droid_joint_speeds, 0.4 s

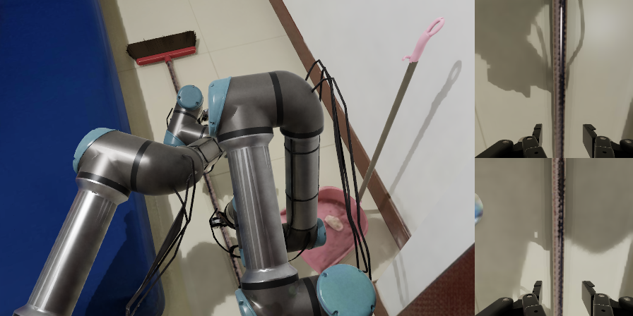R joints 83 -27 141 -221 -82 -4, 411 -134 118, 31 9 -95, 2 99 10, 49. L joints 54 -12 56 -154 -79 -33, 820 -124 114, 39 -4 -92, 2 100 -3, 50. Camera -196 37 1458, 52 -17 -84, -31 -95 0

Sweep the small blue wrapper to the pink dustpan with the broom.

[0.00, 0.00, 0.00, 0.00, 0.00, 0.00, 0.43, 0.00, 0.00, 0.00, 0.00, 0.00, 0.00, 0.43]
